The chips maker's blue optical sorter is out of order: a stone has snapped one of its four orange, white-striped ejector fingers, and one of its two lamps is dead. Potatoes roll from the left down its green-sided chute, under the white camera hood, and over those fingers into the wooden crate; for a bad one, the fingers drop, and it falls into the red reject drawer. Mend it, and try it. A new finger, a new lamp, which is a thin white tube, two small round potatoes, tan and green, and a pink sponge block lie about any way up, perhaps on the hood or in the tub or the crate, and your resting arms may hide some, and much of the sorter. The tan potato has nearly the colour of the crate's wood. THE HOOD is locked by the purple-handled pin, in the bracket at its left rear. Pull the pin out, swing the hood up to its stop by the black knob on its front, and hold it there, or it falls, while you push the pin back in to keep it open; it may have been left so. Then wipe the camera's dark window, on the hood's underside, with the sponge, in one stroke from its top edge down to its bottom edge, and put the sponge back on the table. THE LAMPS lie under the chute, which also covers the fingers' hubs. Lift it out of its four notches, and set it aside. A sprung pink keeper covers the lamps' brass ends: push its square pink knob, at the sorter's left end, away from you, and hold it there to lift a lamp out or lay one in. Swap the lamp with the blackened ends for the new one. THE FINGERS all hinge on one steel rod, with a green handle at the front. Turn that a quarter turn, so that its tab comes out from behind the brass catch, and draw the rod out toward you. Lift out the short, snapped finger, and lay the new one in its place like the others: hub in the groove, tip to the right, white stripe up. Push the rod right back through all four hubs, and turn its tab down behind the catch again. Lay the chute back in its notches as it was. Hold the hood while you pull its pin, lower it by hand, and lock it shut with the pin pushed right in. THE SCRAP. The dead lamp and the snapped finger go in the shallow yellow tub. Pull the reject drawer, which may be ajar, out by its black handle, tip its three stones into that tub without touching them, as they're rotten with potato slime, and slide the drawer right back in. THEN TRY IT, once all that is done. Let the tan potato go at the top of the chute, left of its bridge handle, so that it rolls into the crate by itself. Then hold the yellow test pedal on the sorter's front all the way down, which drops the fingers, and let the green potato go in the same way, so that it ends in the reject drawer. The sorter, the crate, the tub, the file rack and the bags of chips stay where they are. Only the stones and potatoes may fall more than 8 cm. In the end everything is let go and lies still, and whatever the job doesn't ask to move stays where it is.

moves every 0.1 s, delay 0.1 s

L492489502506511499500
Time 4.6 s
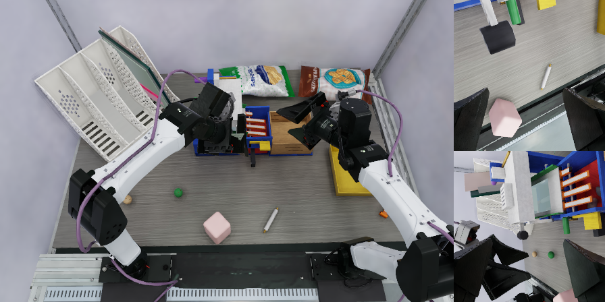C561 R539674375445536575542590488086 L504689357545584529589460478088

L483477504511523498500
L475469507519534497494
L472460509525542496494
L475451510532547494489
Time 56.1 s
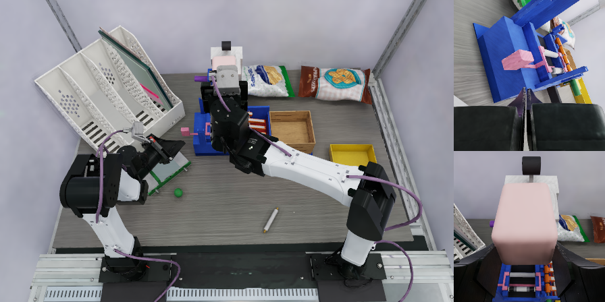C561 R498649386499500600600499501054 L463712382556509582556422471000

R495496507499497503490
R496497506499497502490
R495498506499497501490
R495498506
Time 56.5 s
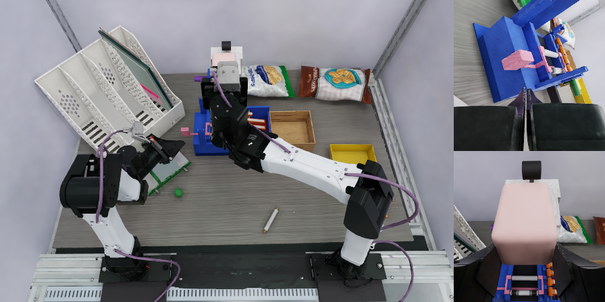C561 R498649388499500600600502501054 L463712382556509582556422471000

R495498507
R495498505
R496498504
R498497502500498499490
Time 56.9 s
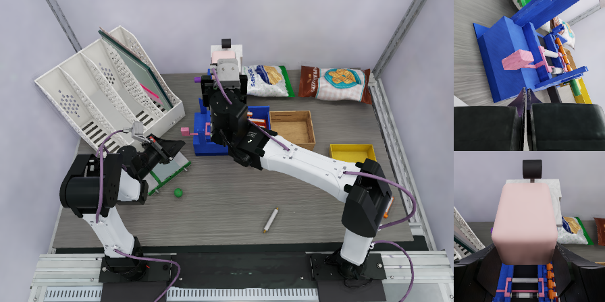C561 R498648390499500600600502501054 L463712382556509582556422471000

R500497501500499498490
R500497501
R500497501
R500496501
R500497501
R500496501
R500497501
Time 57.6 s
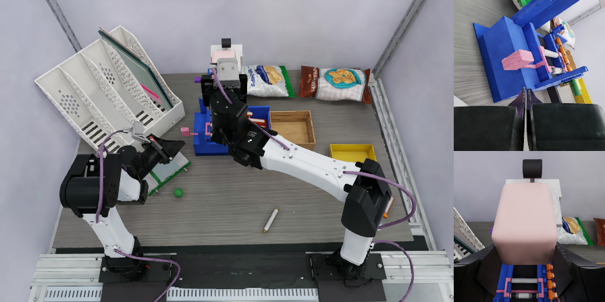C561 R498648390499500600600501501054 L463712382556509582556422471000

R500497501
R499497501
R499497500
R499497500
R499497500
R499497500
R499497501
R499497500
R499497500
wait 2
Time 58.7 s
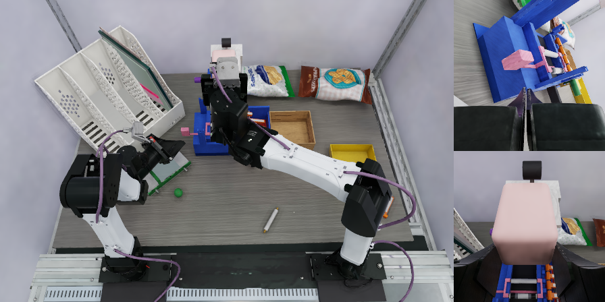C561 R498648390499500600600500501054 L463712382556509582556422471000

R497496503502498501490
R495492505503497502490
R495492505503498503490
R495492504503498503490
R497495503502499503490
R499498502500500502490
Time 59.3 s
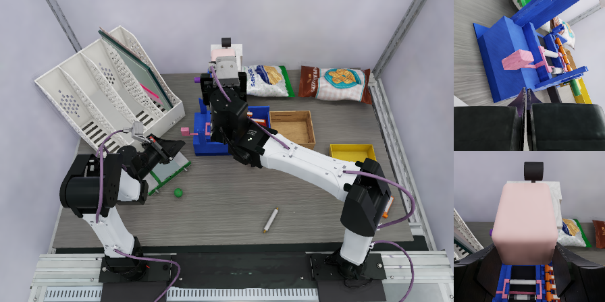C561 R498648391498500600600499502053 L463712382556509582556422471000

R500499502
hold
hold
hold
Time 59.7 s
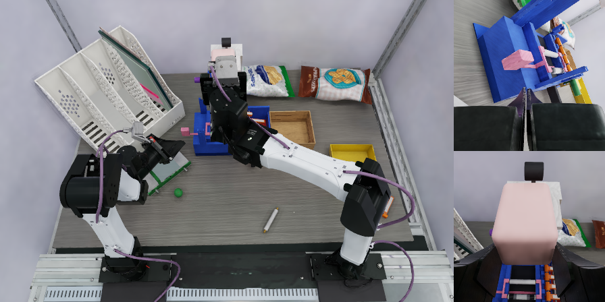C561 R498648391498500600600499502053 L463712382556509582556422471000

hold
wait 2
R498514504500499503490
R497529506500498503490
R497530506500498503490
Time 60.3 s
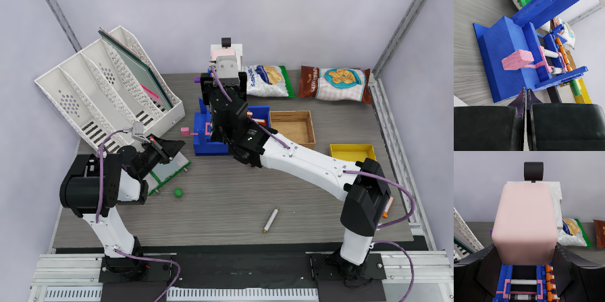C561 R497648391498500600600501502053 L463712382556509582556422471000

R498537506
R500542506
R502548507498499497490
R505552509497500495490
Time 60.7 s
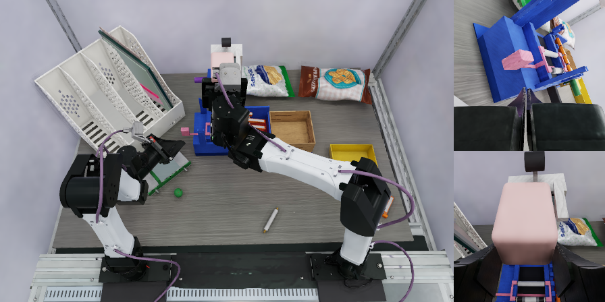C561 R496652391497497600600507503053 L463712382556509582556422471000

R507554510497500494490
R508558511496501493490
R509564511494502491490
R510568511493503490490
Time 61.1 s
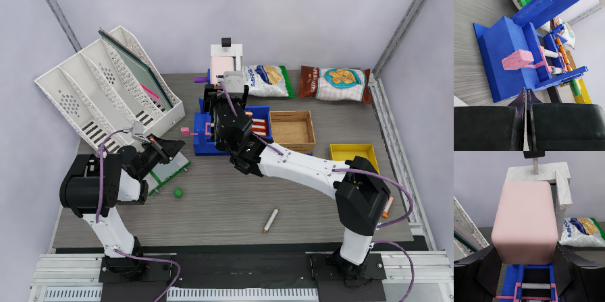C561 R496659392495494600599510506054 L463712382556509582556422471000

R512564511494502491490
R513553510496502494490
R513545509498502496490
R511541508
